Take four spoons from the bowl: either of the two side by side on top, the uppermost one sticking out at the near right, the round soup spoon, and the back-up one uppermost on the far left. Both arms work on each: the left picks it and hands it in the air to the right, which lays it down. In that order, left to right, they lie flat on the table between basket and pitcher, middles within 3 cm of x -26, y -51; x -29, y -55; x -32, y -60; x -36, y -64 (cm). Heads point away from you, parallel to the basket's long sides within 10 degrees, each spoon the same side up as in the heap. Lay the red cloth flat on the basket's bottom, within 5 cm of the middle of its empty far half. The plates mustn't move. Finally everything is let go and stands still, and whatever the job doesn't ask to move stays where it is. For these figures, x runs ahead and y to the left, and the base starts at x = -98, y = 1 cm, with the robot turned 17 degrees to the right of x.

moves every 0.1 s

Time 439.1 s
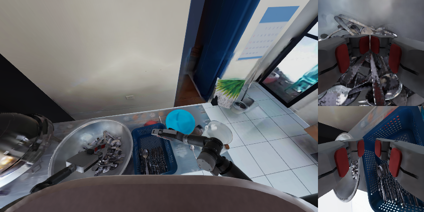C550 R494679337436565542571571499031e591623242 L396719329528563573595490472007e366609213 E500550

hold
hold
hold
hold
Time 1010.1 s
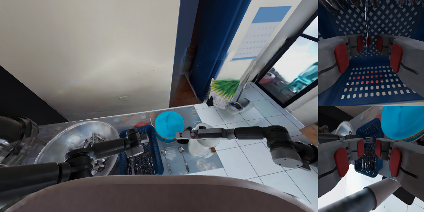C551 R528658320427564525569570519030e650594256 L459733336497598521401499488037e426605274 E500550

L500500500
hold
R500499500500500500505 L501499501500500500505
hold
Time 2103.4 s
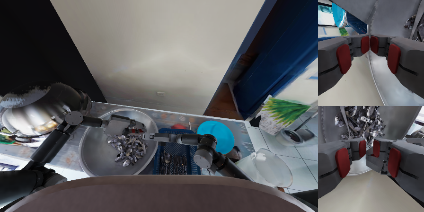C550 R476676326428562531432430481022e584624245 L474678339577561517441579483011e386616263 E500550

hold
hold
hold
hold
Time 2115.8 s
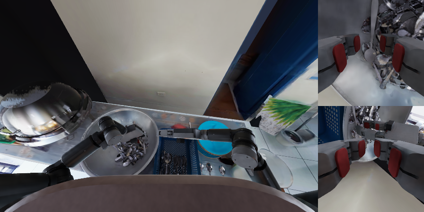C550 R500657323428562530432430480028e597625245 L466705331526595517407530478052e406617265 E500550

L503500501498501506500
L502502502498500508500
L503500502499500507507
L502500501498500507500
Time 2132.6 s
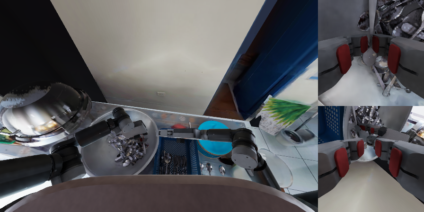C550 R500657323428562531432430480028e597625245 L467712335518598506404519479019e413604281 E500550

hold
hold
hold
hold
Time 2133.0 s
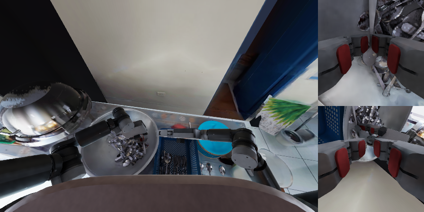C550 R500657323428562531432430480028e597625245 L467712335518598506404519479021e413604281 E500550

hold
hold
hold
L500502500500501500500
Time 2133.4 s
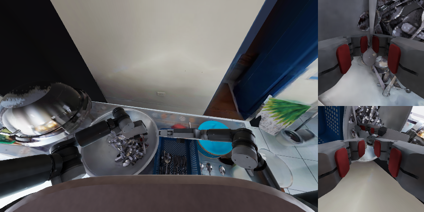C550 R500657323428562531432430480030e597625245 L467712335518598506404519479022e413604281 E500550

R500501500500500500505 L500503500500502500500
L499503500
L500502500500502500500
R500501500500500500505 L501503500500503500500
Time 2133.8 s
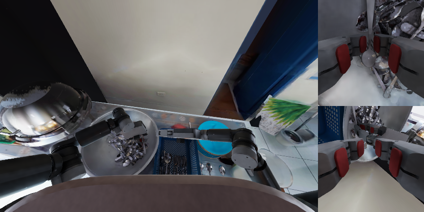C550 R500657323428562531432430480032e597625245 L467713334518598505404519481023e413604281 E500550

L500503500
L500502500
R500500500500500500505 L501502500
L501503499
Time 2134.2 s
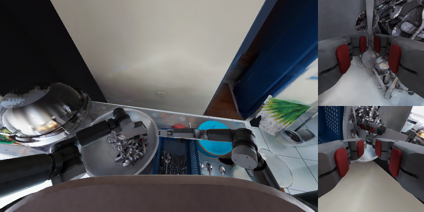C550 R500657323428562531432430480028e597625245 L467714334518598505403519482023e413603281 E500550

L501503500
L501503500
L501502500
L501502500
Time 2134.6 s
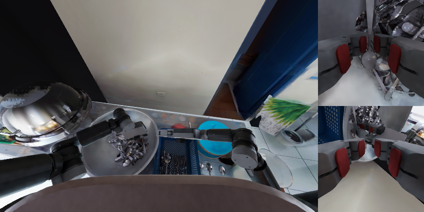C550 R500657323428562531432430480028e597625245 L467714334518598505403519482023e414603281 E500550

L501503500
R500501500500500500506 L501503500
hold
hold
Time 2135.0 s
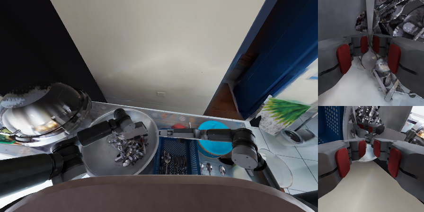C550 R500657323428562531432430480024e597625245 L467715334518598505403519482020e414603281 E500550

R500500500500500500506 L500502500
L501502500
hold
R500501500500500500506 L500502500
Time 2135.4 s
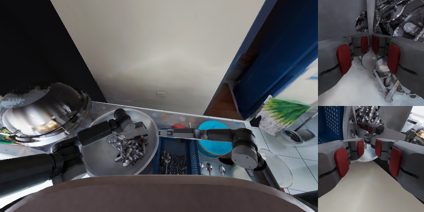C550 R500657323428562531432430480032e597625245 L467715334518598505403519482021e414603281 E500550

L500502500
L500502500
R500500500500500500505 L500502500
L500502500
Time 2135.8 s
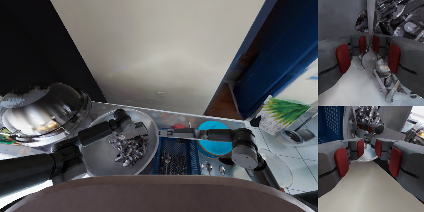C550 R500657323428562531432430480030e597625245 L467716334518598505403519482022e414603281 E500550

L501502500
L501502501
L500502501
L500502500
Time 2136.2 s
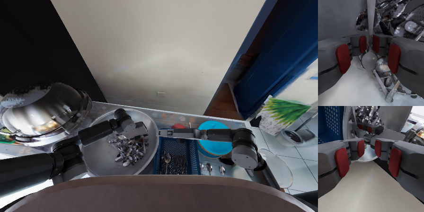C550 R500657323428562531432430480028e597625245 L468716335518598505403519482022e415603281 E500550

L500502500
R500501500500500500505 L500502500
L500502500
L500500500
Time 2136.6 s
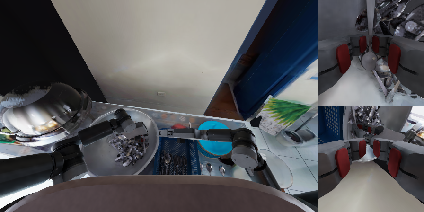C550 R500657323428562531432430480024e597625245 L468716335518598505403519482022e415602282 E500550

R500501500500500500505
hold
hold
R500500500500500500505
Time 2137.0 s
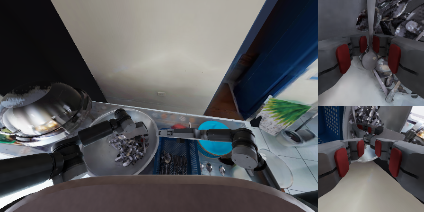C550 R500657323428562531432430480032e597625245 L468716335519598505403519483022e415602281 E500550

hold
hold
hold
hold
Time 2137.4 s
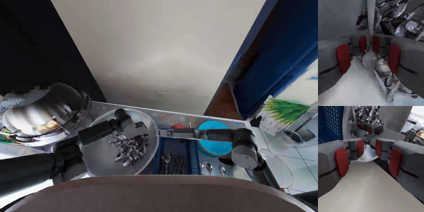C550 R500657323428562531432430480033e597625245 L468716335519598505403519483022e415602281 E500550

hold
hold
R500501500500500500505
hold
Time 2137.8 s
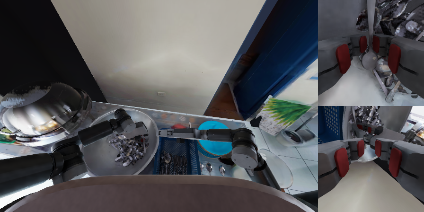C550 R500657323428562530432430480028e597625245 L468716335519598505403519483022e415602281 E500550

hold
R501501500500500500505
hold
hold
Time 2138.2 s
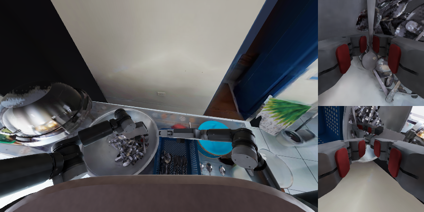C550 R500657323428562530432430480026e597625245 L468716335519598505403519483022e415602281 E500550

hold
R500500500500500500505
hold
hold
